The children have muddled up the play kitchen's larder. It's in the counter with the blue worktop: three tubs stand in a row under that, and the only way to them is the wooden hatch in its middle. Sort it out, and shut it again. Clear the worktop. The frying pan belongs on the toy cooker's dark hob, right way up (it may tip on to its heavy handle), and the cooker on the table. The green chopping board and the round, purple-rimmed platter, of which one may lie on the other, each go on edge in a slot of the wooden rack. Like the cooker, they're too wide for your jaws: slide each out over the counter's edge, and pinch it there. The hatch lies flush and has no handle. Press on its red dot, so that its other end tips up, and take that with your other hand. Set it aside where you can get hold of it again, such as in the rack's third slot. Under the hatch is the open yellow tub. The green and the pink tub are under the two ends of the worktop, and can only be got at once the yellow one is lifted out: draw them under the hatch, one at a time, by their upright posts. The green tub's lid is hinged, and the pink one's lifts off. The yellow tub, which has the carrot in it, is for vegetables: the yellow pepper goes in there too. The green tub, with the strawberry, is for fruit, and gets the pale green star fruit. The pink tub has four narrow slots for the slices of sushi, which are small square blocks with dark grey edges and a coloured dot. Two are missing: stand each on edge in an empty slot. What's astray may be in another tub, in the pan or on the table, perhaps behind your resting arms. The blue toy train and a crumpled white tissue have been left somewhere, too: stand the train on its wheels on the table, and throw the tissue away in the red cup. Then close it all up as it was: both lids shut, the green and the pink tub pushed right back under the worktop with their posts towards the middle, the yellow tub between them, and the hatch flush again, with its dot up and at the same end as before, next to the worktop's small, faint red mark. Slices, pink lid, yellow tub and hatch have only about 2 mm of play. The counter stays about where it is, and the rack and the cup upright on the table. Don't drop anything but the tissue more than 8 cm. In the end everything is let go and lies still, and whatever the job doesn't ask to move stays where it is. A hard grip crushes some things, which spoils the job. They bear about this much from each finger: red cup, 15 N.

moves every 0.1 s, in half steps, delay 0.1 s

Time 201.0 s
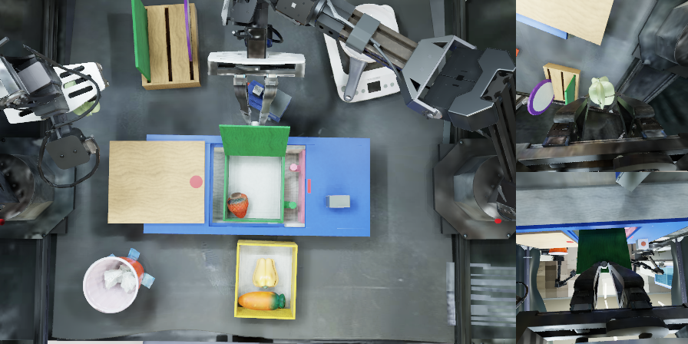C587 R501671277498558418600499497013 L429673290496599515406502465039

L609490395497510506500
L614498394497508506500
L617502396499508506500
L619506397499508506500
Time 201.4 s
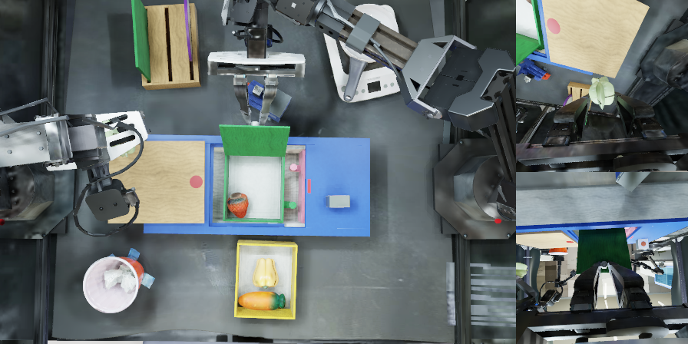C587 R501671277498558418600499497013 L446669272497599514405502469039

L621512409499508506500
L623518420499508506500
L630524443499506504500
L635530456
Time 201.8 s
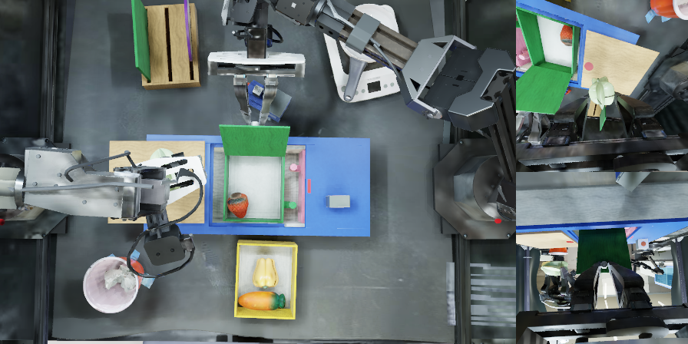C587 R501671277498558418600499497013 L467669259497599514404501473039

L638538475
L640542486
L618554496
L597564503
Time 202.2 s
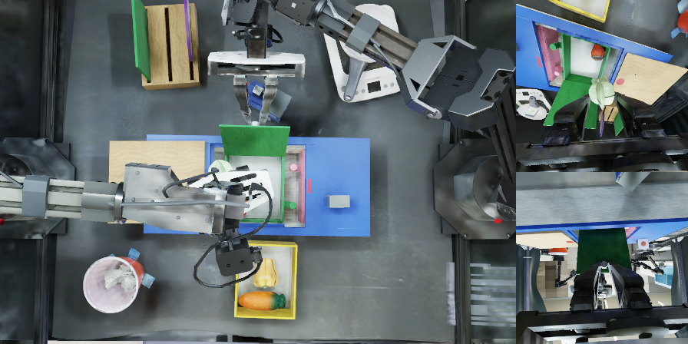C587 R501671277498558418600499497013 L490674255497599514403500474039

L556578514
L529588519
L512566512
L501542504
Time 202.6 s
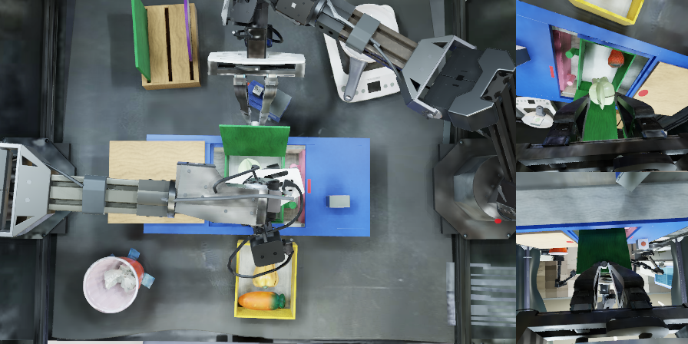C587 R501671277498558418600499497013 L500685257497599514403501474039

L498522500
L496520497
L496520497
L496520497
L496520497
L496518497
L496518497
L496520499
L496518497
L496518497
L498518498
L496520497
L496518497
L498518498
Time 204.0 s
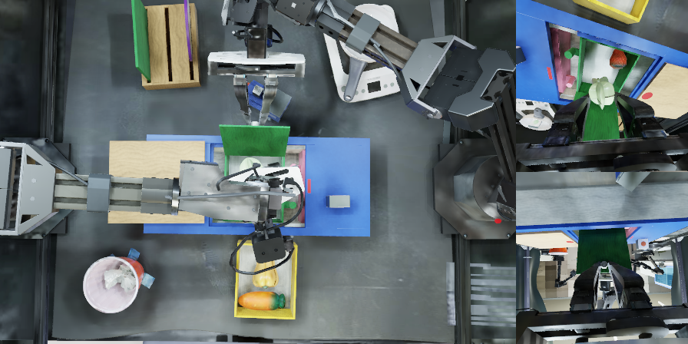C587 R501671277498558418600499497013 L501686257497599514404501474039

L498514500
L498514498
L496512497
L498512498
L496514497
L498514498
L498512498
L496512497
L498510498
L496510497
L496532497
L494554499
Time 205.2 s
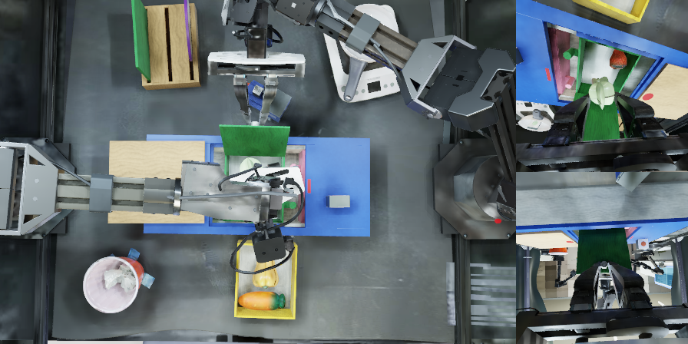C587 R501671277498558418600499497013 L500688257497599514403501474039

L492570499
L494570499
L494566497
L494564499
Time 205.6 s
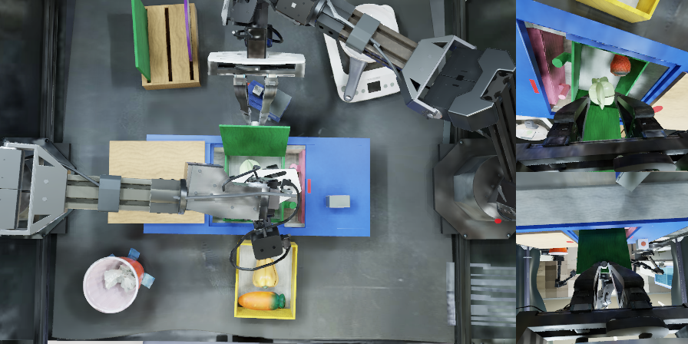C587 R501671277498558418600499497013 L500697257497599514403501474039

L494558499
L496550497
L496536497
L496524497
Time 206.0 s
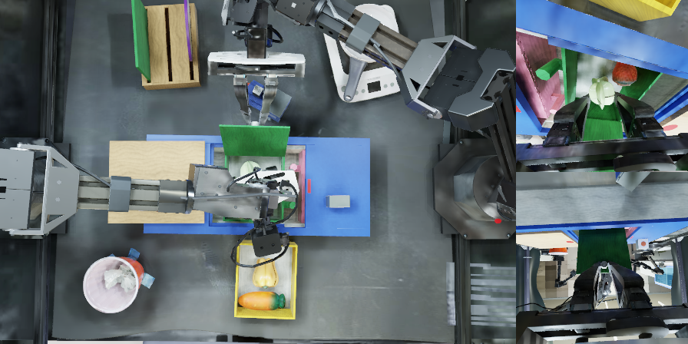C587 R501671277498558418600499497013 L500704257497599514403501474039

L494516501499498504514
L494512499499498504509
L494512499
L494512499
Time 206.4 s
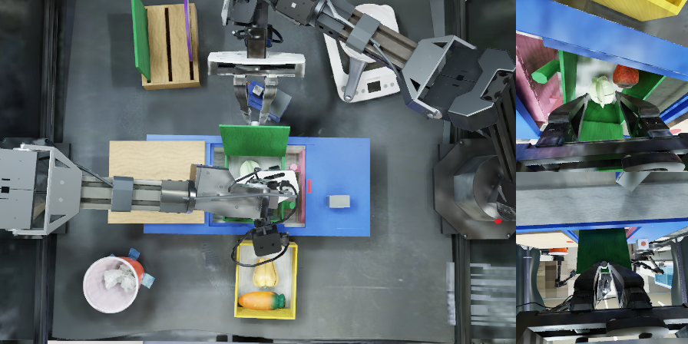C587 R501671277498558418600499497013 L500705257497599514403500474049

L494512499
L496512499
L496512499
L494476499
L495440495
L498404487
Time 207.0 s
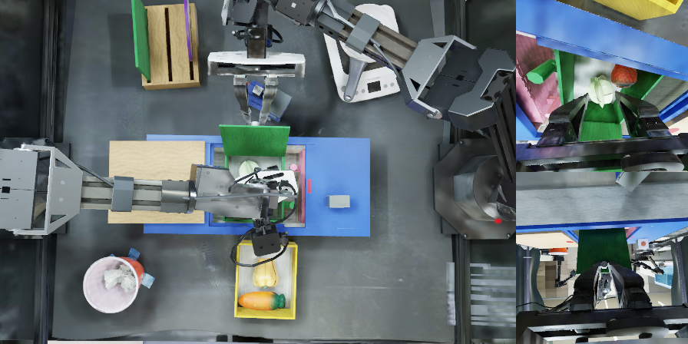C587 R501671277498558418600499497013 L499704257494599514404498474048

L499382480
L487374467
L475374457
L452396459494482487500
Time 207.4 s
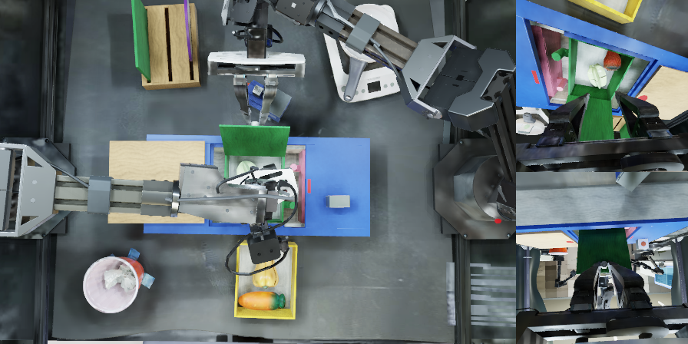C587 R501671277498558418600499497013 L496686256493599514404497472048

L438418471486460477500
L417448488480444472495
L406466502478438472495
L399476509476434472495
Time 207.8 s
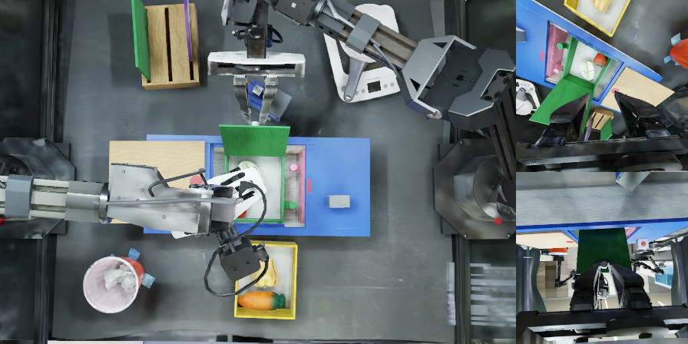C587 R501671277498558418600499497013 L485672251504600506414507450045

L399480509476434472500
L401482507478434474500
L401484507478434474500
L401486507478434474495
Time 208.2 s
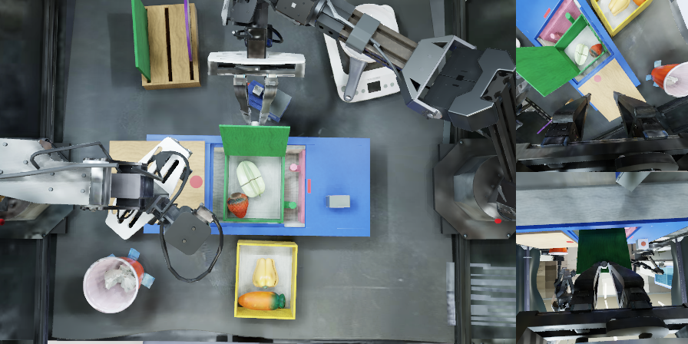C587 R501671277498558418600499497013 L467666253522597498444511418042

L401486509476434474495
L403488510476434474495
L403490512478436476500
L440500506486460487500
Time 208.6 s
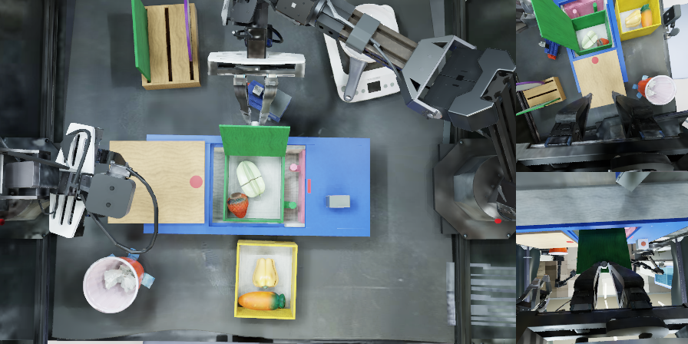C587 R501671277498558418600499497013 L448661255542591497485504401035

L477510504494484499500
L498518502499496506500
L502518502501498506500
L504516503501498506500
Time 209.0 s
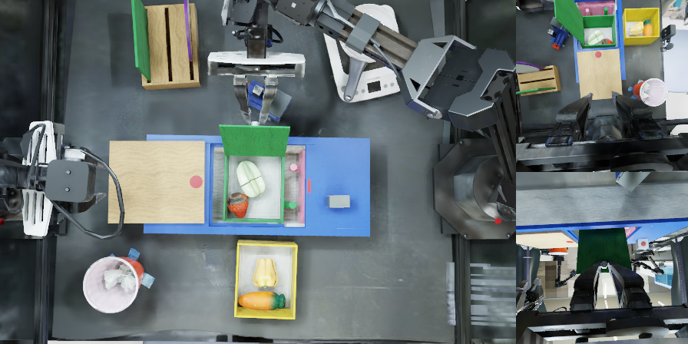C587 R501671277498558418600499497013 L442660255548588499497500400035

L506514501499498506500
L506516499499500506500
L506518501501500508500
L506516501501498508500
L506516501499498506500
L506514499499500506500
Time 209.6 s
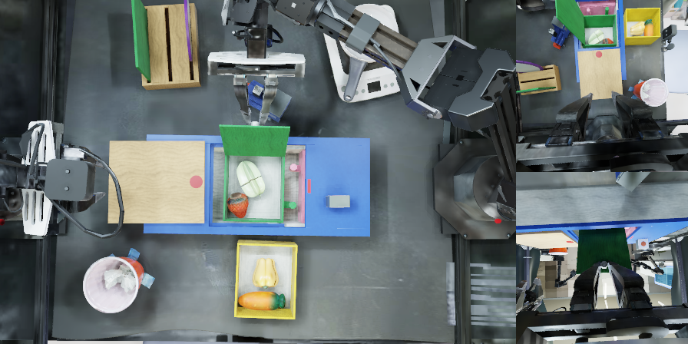C587 R501671277498558418600499497013 L442660255548588499497500400035

L506514499499500506500
L504516499501500508500
L506516501501500508500
L504516501501500506500
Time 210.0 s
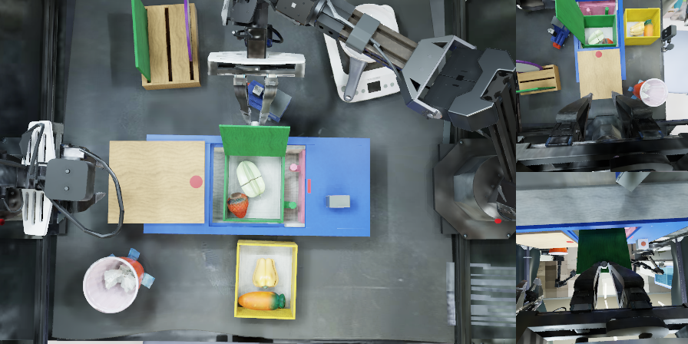C587 R501671277498558418600499497013 L442660255548588499497500400035

L506516501501500506500
L506514499499500506500
L506516499499500508500
L506514499501500506500
L506514501501500506500
L506514499501500506500
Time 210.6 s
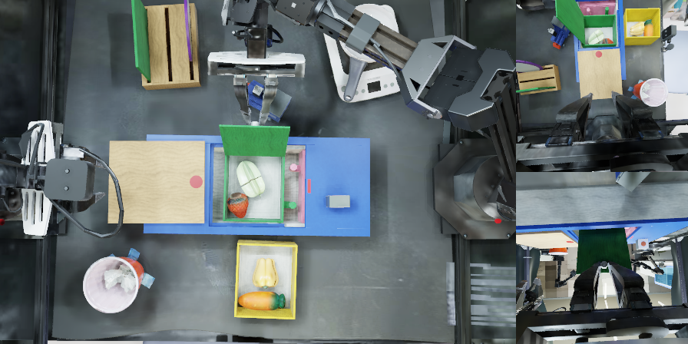C587 R501671277498558418600499497013 L442660255548588499497500400035

L506514499499500506500
L506514499499500506500
L506516499499500508500
L506514501501500506500
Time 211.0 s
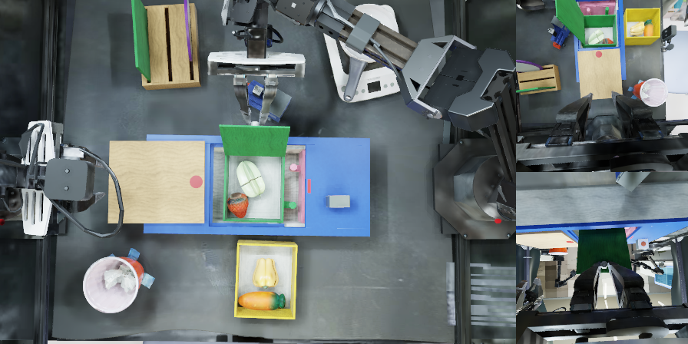C587 R501671277498558418600499497013 L442660255548588499497500400035

L506514501501500506500
R499496492510500500490 L506514501501500506500
R500492486518500501490 L506514499501500506500
R503490480524498500490 L506514499501500506500
R504488476526498500490 L506516499499500508500
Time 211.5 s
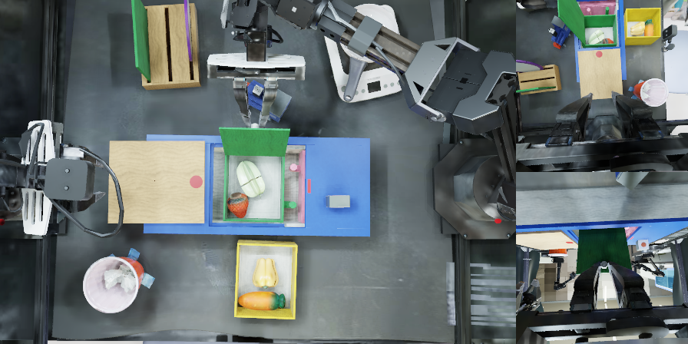C587 R501670276498562421600499497013 L442660256548588499498500400035

R504488466535500500490 L506516499499500508500
R504490452541500499490 L506514499499500506500
R503494446545500498490 L506516499501500506500
R502496441547498500490 L506516501501500506500
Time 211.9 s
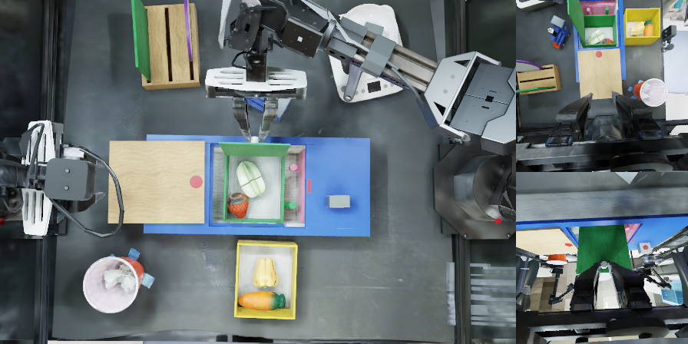C587 R501669270499577436600499497013 L442660255548588499498500400035

R502504441545498500490 L506514499501500506500
R502508440545498500490 L506514499499500506500
R500514439545498500490 L506514499501502506500
R500520439545498500490 L506514499499500506500
